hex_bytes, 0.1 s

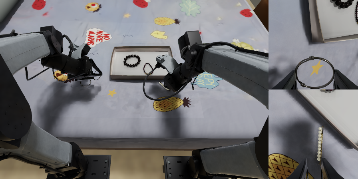R 138 490 306, -24 94 23, 72 1 70, 20. L -161 467 338, 55 80 24, 84 -54 -9, 46. Camera 564, 0 87 50, 100 0 0

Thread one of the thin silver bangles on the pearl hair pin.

8038037FF800800800CB580080080080080080094D
